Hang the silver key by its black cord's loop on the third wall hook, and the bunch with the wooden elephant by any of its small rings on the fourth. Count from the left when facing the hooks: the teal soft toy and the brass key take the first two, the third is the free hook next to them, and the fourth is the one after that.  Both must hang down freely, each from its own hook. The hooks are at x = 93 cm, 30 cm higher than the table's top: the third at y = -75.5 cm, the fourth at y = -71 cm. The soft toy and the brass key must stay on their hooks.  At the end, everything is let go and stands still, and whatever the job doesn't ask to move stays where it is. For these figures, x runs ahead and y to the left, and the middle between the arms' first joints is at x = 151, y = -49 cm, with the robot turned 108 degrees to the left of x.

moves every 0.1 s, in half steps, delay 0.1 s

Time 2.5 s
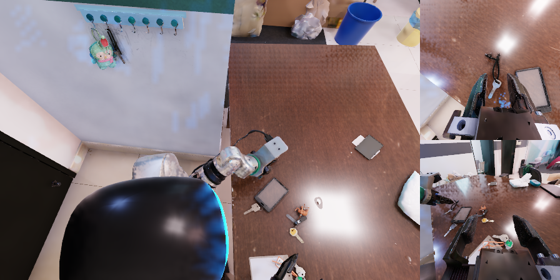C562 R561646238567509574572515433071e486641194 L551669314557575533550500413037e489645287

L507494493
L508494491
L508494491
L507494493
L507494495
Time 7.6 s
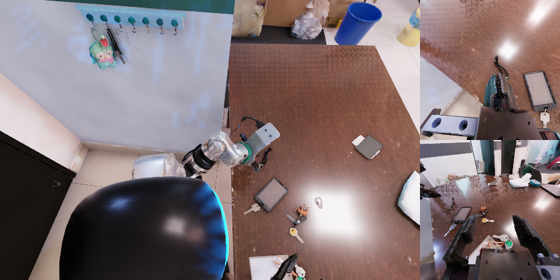C562 R561646238567509574572515433071e486641194 L544657323564566540550504414000e483644297

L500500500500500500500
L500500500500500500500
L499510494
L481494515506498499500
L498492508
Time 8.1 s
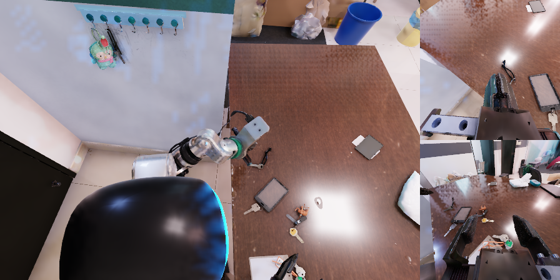C562 R561646238567509574572515433071e486641194 L540653327568559544551505414000e474644302

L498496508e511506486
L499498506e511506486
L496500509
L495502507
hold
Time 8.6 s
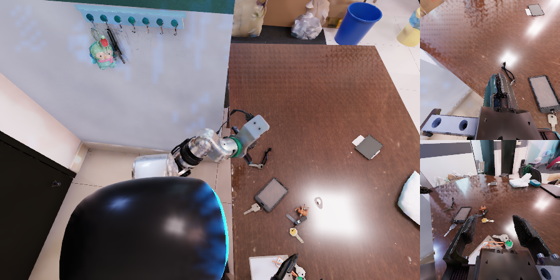C562 R561646238567509574572515433071e486641194 L540652327568558544551505414000e475644301

hold
hold
hold
hold
hold
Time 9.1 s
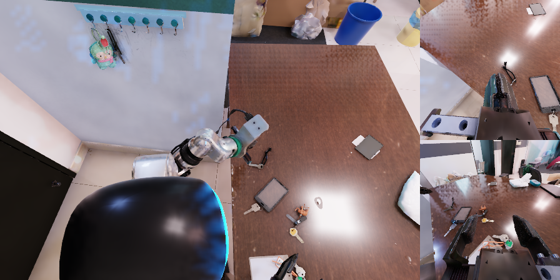C562 R561646238567509574572515433071e486641194 L540652328568558545552505415000e475644301

hold
L508508500496506497520
L514518501491512496520
L524532505484520497514
L529538506481526494500
L531544508479528494500e472470548
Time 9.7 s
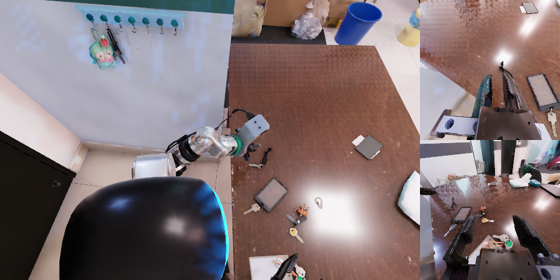C562 R561646238567509574572515433071e486641194 L543655327573560534544499410020e472642305

L529542508479526494500
L521528506485518495500
L515524507489514496500
L513520507491514496500
L512520511493512497500
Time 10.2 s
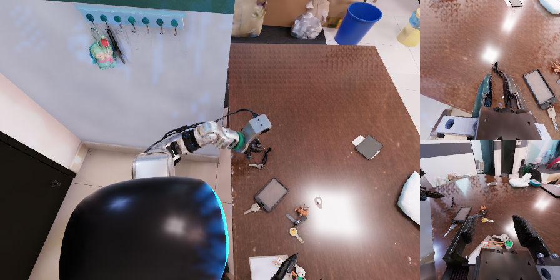C562 R561646238567509574572515433071e486641194 L548663327579560513527485405020e469638312

L512516511493510497500
L508508512494506497500
L508506512496506497500
L508506510496506497500
L510508512496508497500
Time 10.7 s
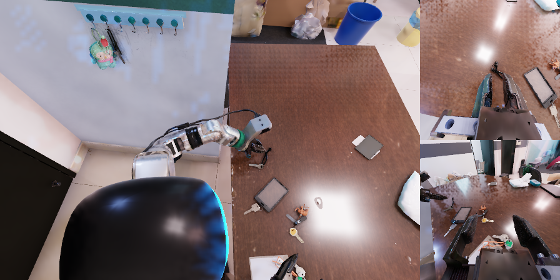C562 R561646238567509574572515433071e486641194 L550666327581559502519478404020e470636314

L508508512496506497500
L506504513
L502498511
L502494511
L500492510
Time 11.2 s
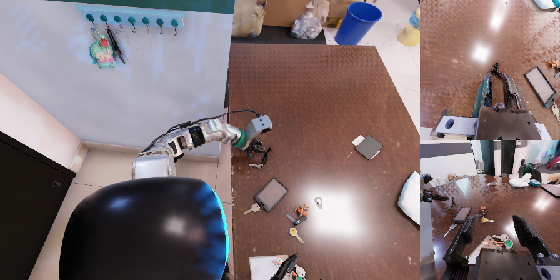C562 R561646238567509574572515433071e486641194 L551669327581559497515475404020e471635315

L500494510
L500492510
L500494508
L501496506
L499498504
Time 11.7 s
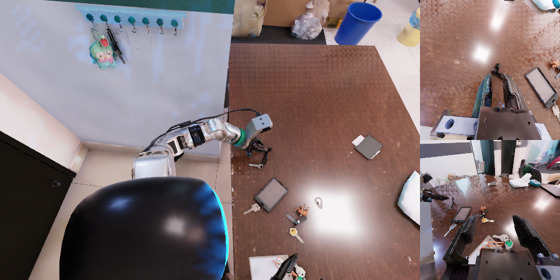C562 R561646238567509574572515433071e486641194 L551668328581558498515476404020e471635315

hold
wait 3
L504506499
L509512498
L514520492
L517526487
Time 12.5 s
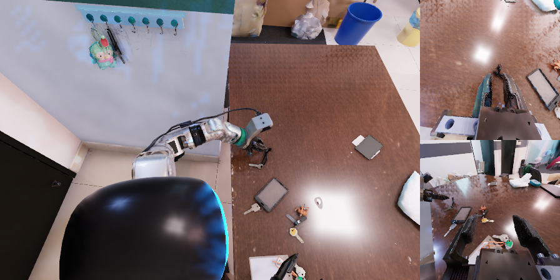C562 R561646238567509574572515433071e486641194 L552668329581558499516477404020e472635315

L512522488
L512518492
L512516492
L512514490
L512514490
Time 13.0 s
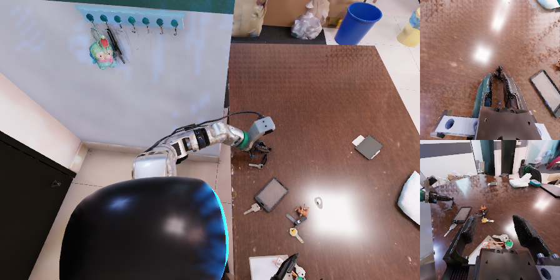C562 R561646238567509574572515433071e486641194 L555672329581558500516477404020e475636314

L514512491
L512512492
L510512492
L510512490
L508508489
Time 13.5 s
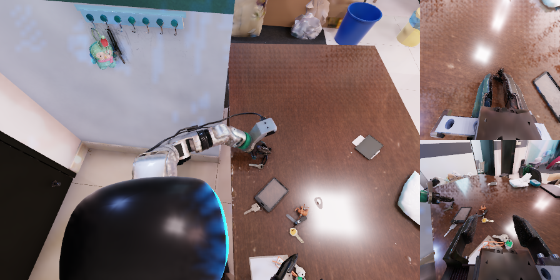C562 R561646238567509574572515433071e486641194 L557674329581558500516477404020e477636314

L506504491
L504502491
L504502491
L504502491
L504502491
L503502493
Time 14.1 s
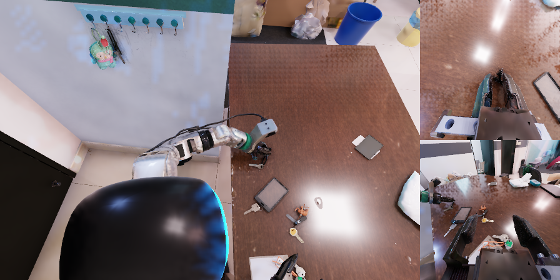C562 R561646238567509574572515433071e486641194 L557674328581558499516477404020e478637313

L501502494
L500500498
hold
hold
L500500500500500500480
L500500500500500500480
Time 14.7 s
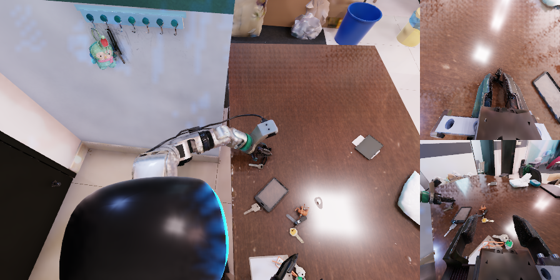C562 R561646238567509574572515433071e486641194 L557675327581558499515476404014e478637313

L500500500500500500493
hold
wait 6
L500492498504504501498
L500484498506506501498
L498472498512510500498
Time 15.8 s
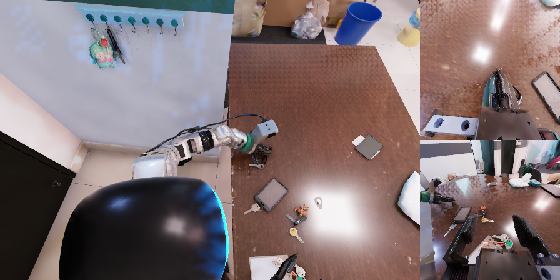C562 R561646238567509574572515433071e486641194 L558674327581559498515477404003e478637313

L498464500517510497498
L498462500525510497498
L498460502530506494498
L495462507536502491498
L494462509539498487498
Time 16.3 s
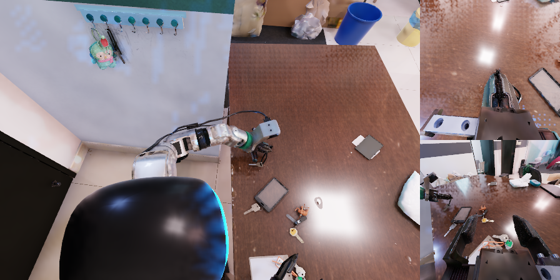C562 R561646238567509574572515433071e486641194 L556668327582558502509492401003e475635315

L494460511543498486498
L496460511544496484498
L494462509546496485498
L494460511546496483498
L494460509546496483498
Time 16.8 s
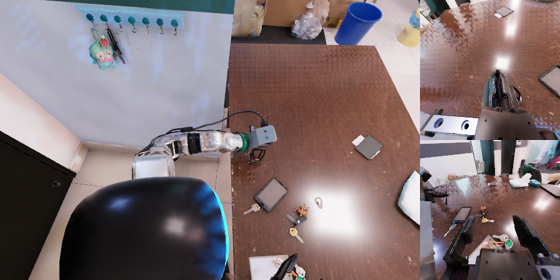C562 R561646238567509574572515433071e486641194 L554662329586547522512523403003e468636314

L492462509544496482498
L493462507544496484498
L491462506544496484498
L491462506546496485498
L491464506546496485498
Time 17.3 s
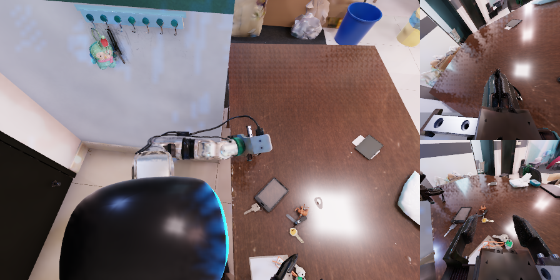C562 R561646238567509574572515433071e486641194 L552656331589528537519551416003e464636313

L491464506546496485498
L489464506546496485498
L486466508545494486498
L488466508545494486498
L488466508545496486498
